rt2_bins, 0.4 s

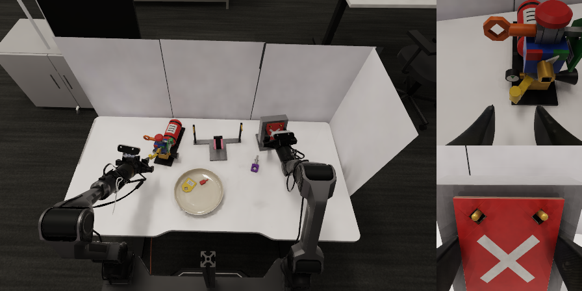R 542 -266 116, 96 17 -23, 17 -99 0, 78. L 358 281 137, 76 -12 -64, -16 -99 0, 31. Camera -153 -35 1028, 55 2 -83, 5 -100 1

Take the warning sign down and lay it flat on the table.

0 89 126 126 122 170 120 71 128 128 128 128 128 128 173
